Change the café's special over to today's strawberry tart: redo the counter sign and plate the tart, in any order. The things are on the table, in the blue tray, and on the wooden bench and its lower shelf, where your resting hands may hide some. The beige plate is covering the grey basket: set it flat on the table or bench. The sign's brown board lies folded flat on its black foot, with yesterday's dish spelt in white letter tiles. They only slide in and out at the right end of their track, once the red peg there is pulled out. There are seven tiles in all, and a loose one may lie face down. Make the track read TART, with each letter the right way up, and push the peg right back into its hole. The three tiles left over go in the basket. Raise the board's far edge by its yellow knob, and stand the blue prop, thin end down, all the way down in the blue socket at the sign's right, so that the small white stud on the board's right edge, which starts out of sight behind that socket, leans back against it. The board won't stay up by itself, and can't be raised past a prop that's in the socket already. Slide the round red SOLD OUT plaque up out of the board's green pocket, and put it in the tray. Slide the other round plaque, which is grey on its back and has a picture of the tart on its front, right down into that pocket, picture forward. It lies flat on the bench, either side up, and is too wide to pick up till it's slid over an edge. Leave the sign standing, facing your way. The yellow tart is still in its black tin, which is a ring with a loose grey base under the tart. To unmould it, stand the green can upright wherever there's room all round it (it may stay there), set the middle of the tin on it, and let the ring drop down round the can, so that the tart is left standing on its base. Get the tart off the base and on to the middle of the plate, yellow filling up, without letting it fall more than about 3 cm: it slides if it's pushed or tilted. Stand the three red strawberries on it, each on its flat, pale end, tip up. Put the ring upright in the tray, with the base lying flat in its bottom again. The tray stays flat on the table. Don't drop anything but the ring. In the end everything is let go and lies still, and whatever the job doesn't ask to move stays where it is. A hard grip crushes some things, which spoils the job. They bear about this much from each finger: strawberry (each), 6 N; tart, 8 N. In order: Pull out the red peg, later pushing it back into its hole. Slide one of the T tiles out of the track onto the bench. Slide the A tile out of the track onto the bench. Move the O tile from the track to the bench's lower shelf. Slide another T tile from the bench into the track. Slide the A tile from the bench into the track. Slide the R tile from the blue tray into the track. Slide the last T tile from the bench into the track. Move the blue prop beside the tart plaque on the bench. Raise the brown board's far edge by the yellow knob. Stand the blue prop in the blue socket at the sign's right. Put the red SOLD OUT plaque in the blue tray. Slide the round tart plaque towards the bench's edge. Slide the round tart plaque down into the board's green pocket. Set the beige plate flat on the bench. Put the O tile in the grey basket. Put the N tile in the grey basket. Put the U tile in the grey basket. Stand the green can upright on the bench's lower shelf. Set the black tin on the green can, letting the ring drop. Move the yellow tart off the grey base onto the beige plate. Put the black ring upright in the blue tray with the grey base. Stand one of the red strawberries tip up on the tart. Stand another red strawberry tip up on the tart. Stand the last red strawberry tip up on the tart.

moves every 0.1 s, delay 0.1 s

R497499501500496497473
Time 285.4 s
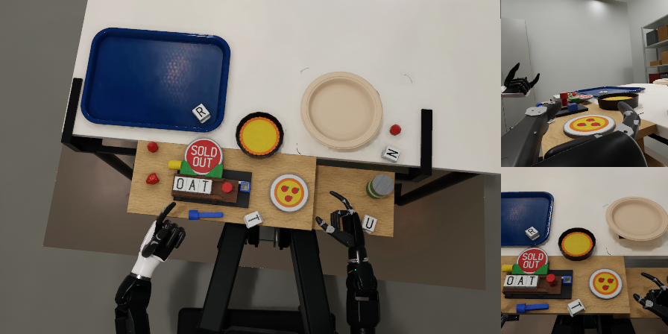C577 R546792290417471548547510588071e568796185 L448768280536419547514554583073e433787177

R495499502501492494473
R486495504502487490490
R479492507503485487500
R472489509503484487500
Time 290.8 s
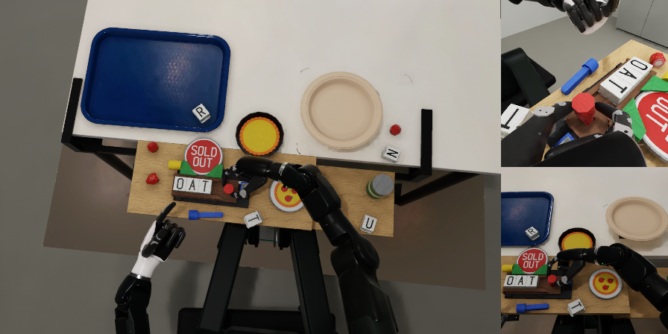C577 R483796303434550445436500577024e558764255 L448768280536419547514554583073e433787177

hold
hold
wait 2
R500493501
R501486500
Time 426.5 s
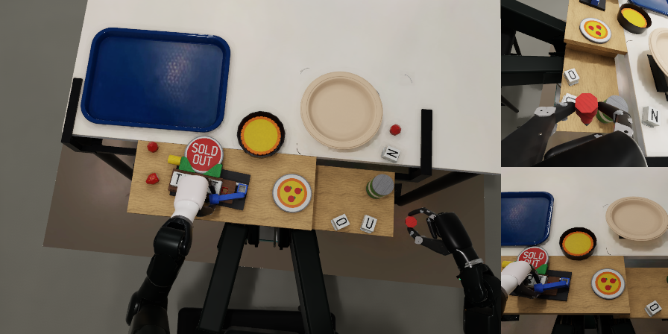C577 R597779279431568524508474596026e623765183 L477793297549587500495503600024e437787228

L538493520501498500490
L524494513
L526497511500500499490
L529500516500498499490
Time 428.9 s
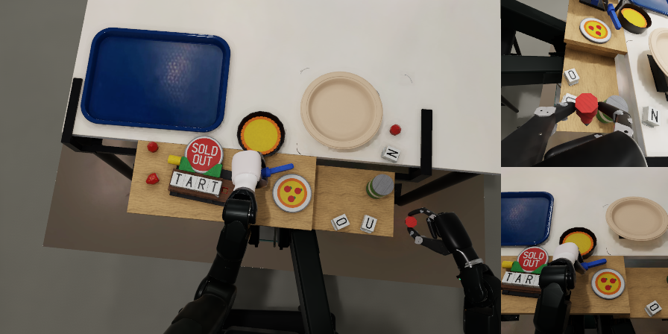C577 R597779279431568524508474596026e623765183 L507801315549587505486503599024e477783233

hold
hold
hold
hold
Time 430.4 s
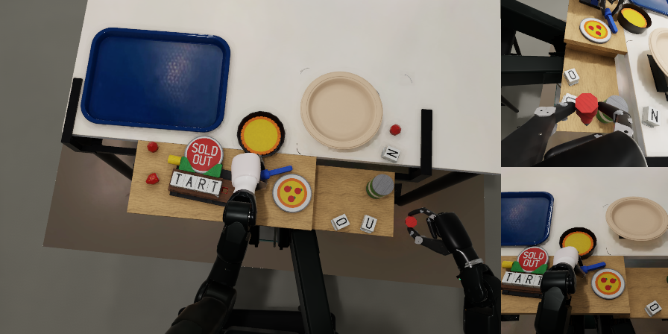C577 R597779279431568524508474596026e623765183 L507805314549587505485502599024e477784231

L500500500500500499518
L500500500500500500510
hold
hold
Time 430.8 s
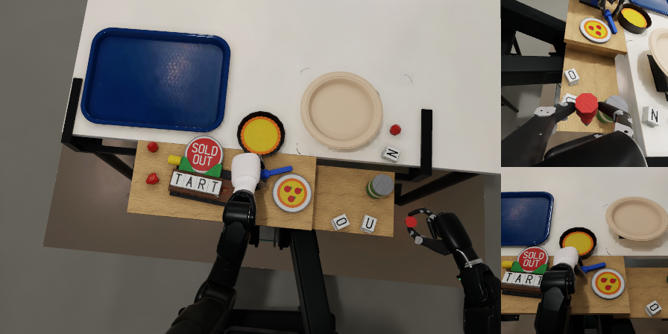C577 R597779279431568524508474596026e623765183 L507805314549587505485502599030e477784231

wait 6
R489499502498497501490 L500488500
R478499504495493501490 L499477501
R468497507495491502490 L491473504500501501512
R463495510497492502490 L484473507501503503512
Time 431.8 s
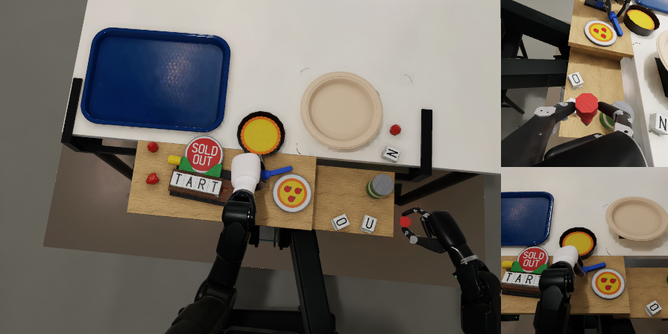C577 R592781279429569518504478598026e623766185 L507802313550587503486504599033e476784232

R461495511498493502490 L479476508500504504507
R472497507499495502490 L484484507501502503500
R472497507499495502490 L478488507501503503500
R468499508497495501490 L471491505499505504500
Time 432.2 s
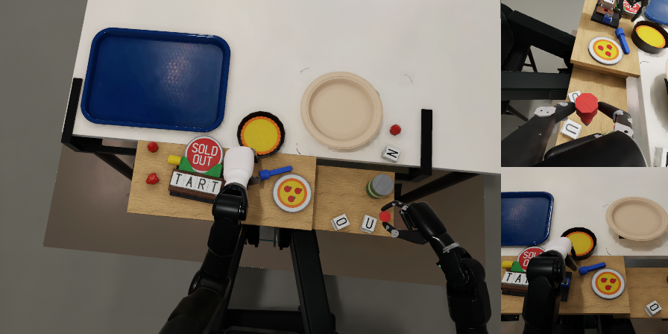C577 R580779282427567510496482598026e622767193 L502795315547588500491505599039e472782238

R460498509497493501490 L460491509499504505500
R472497507499495501490 L471492508500502504500
R473497508499495502490 L471494508500501504500
R468499508498495502490 L469495507499503503500
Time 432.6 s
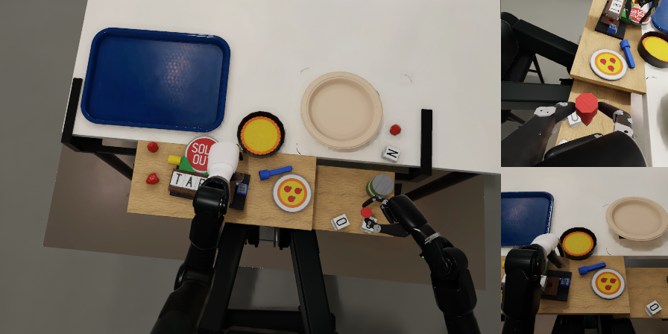C577 R568780285425566502490486598026e618770202 L492792316544590495498507600039e460780244

R460498509497494502490 L457495509499503506500e434485520
R472497506499496501490 L463496509500501507500e457488513
R472497507499495501490 L466497508500502506500
R468499508498495501490 L468497506498504504500
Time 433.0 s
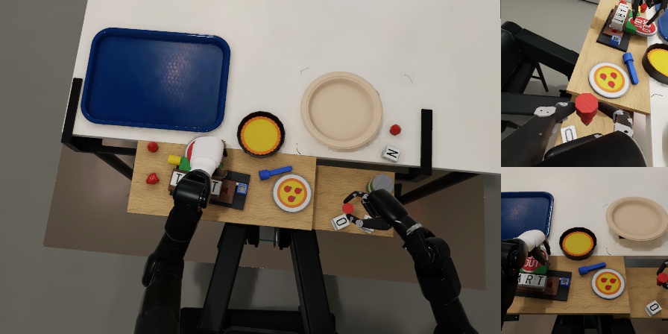C577 R557780287424565495484489598026e614772210 L480791319539592492502508600039e443777249

R460499510498494502490 L461497508498503504500
R471498508499496502490 L468496508500501504500
R471498507498496502490 L470497506500502504500e469486504
R467499508497495501490e475508523 L469499505499504504500e463482505
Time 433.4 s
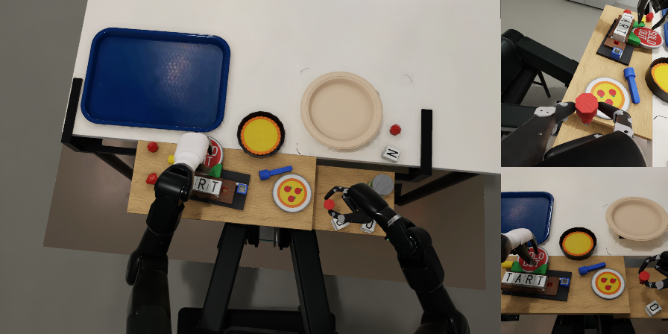C577 R546780290423563490479491597026e609774217 L470791320536593487506511599039e435773250

R460498509497494501490e470509527 L458499508499503506500
R469496506499496502490 L468498508500501505500
R471497506499495502490 L472499507499502504500e471481503
R468500507498495502490 L469501507499504503500e466477503
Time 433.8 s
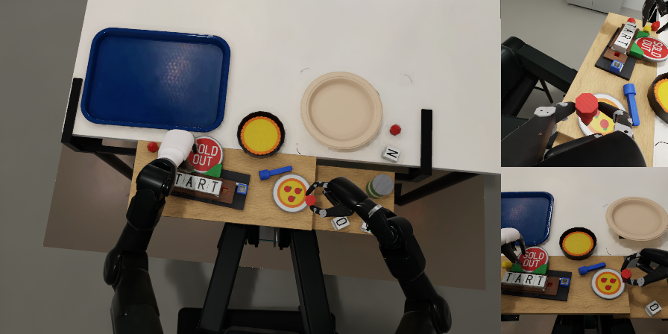C577 R535780292423562483474494596026e600776225 L459791321531594483510514598039e424768251

R461499509497494502490 L457502508499504506500
R470498505498495502490e473505517 L466500506499502505500
R471498506498496501490e471505516 L479502504499502504500
R466498507498495502490 L486505504500503503500e484485502
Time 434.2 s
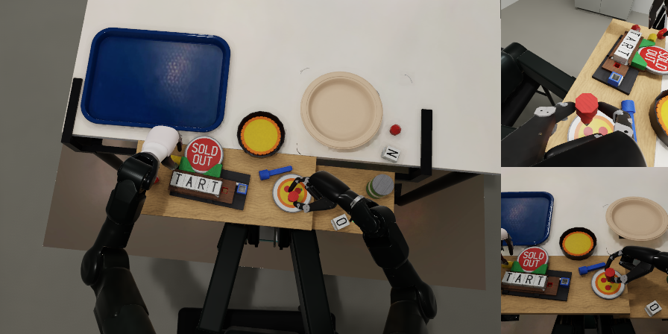C577 R524780295424560477468497595026e593776232 L447792323526595480514517598039e414761252

R458499506497493502490 L486508503499504503500e483483502
R470497505498495501490 L483505503499502505500
R471497505499495501490e471501513 L490500503
R467499507498495502490e466500514 L498498502
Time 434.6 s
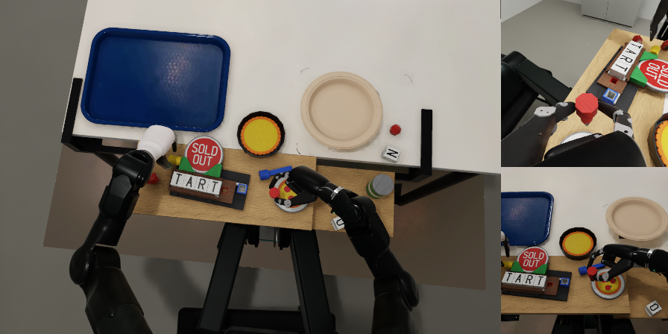C577 R512781297424558470463500593026e583777238 L444795324522595477517519597039e410757252

R458498508497494504490 L500499502e494493501
R469497505498495502490 Le493492501
R470498505498495501490 L497498502
R466501506498494502490 L498498501
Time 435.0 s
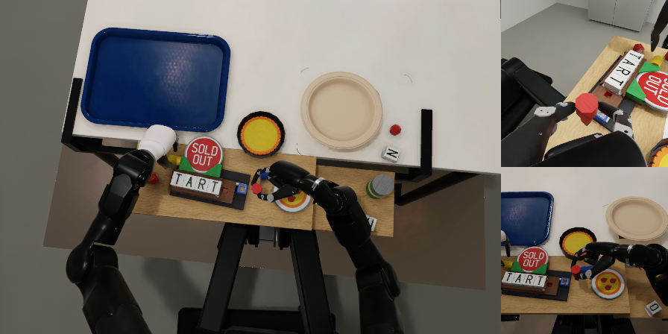C577 R501782300425555463458503591026e572776243 L444795324521595477519519596039e409756253

R460502507497493502490e463491515
R470499503498495502490e470495509
R473500503497494503490
R476504504497493502490 Le494493500
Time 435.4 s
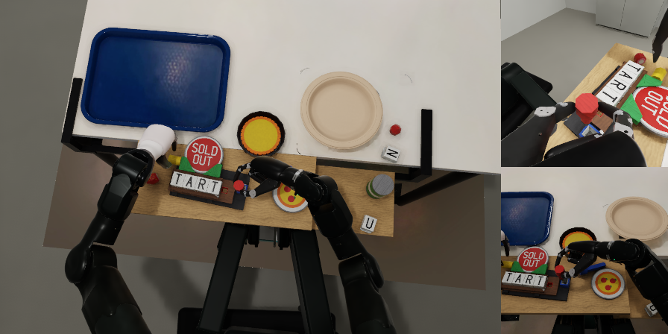C577 R489783302427552456451505587026e562773247 L443795324521595478518519597039e409755253

R478505505497494501490 Le494492501
R478501503498495502490 L498499501
R482499503498496502490
R489503502
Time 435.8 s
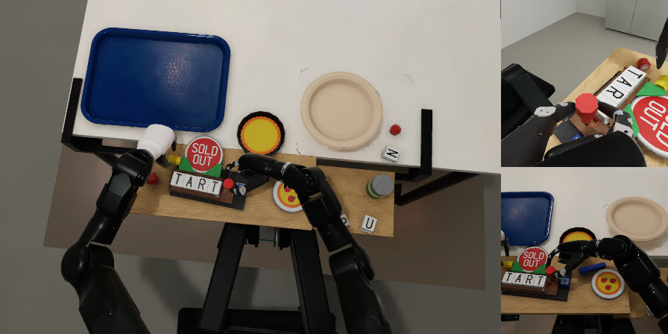C577 R483786303430550449445508583026e556769251 L443795324521595478518519597040e408753253

R495504501
R498506500
R498506500
R498507500
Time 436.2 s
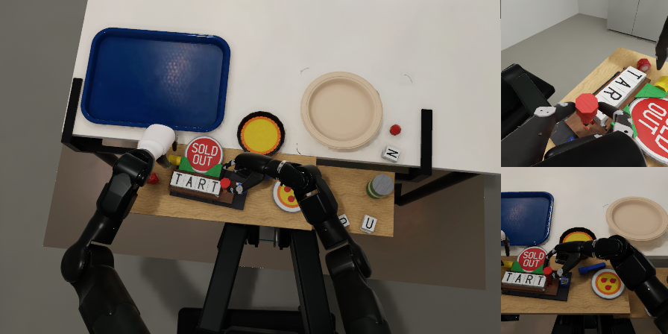C577 R481788304430549448444508582026e554768252 L444795324521595478518519597040e407753253

R498507499 Le495494500
R498505499 Le495494500
R498503499 L498499500
R499501500
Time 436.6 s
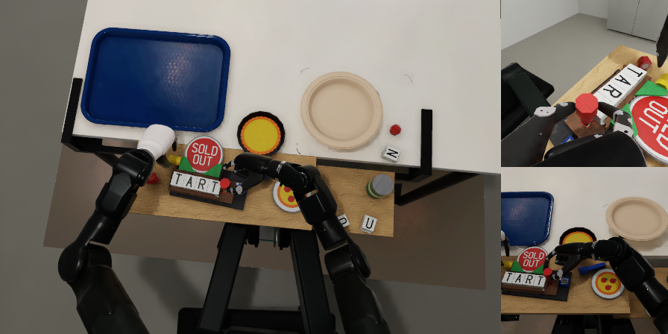C577 R481790304430549448444508582026e554768252 L444795324521595477518519597040e407752253

hold
hold
hold
hold
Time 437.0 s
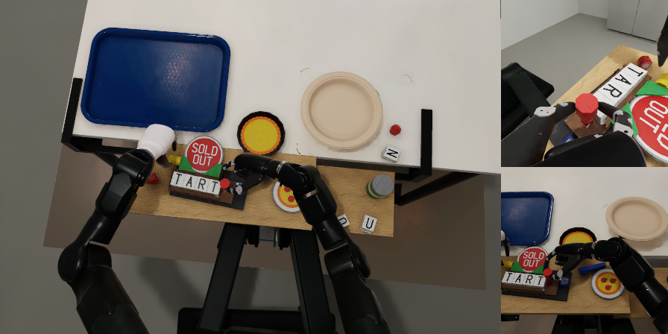C577 R481790304430549448444508582026e554768252 L444795324521595478518519597040e406752253

R499502499502501499490
R500504498503502499490
R500506496503502499490
R500508496503502498490
